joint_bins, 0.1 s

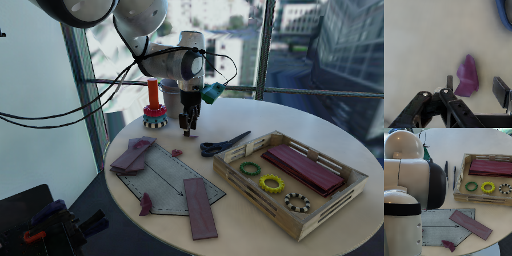R joints -6 51 25 -87 -24 132 -90, 680 185 32, -1 1 -100, -88 -48 0, 53. Camera 202 -431 463, 54 69 -47, 78 -62 -1

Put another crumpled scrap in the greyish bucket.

128 129 128 128 128 129 128 154
